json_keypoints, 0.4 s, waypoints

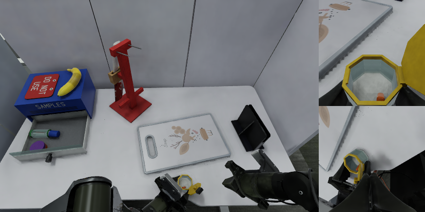R 140 -204 141, 27 39 -88, -62 -63 -46, 0. L 169 -87 14, 60 -65 -46, -74 -68 -1, 51. Camera -11 -10 699, 63 2 -78, 1 -100 -2
{"right": {"points": [107.8, -250.5, 247.2, 146.0, -198.0, 145.8, 133.6, -210.6, 136.5]}, "left": {"points": [96.6, -8.5, 68.6, 142.7, -111.0, 13.5, 195.2, -62.8, 13.9]}}

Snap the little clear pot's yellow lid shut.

{"right": {"points": [106.5, -224.5, 215.6, 113.5, -172.8, 107.0, 99.0, -185.7, 101.8]}, "left": {"points": [96.7, -8.5, 68.6, 157.7, -97.4, 13.6, 180.4, -76.5, 13.8]}}
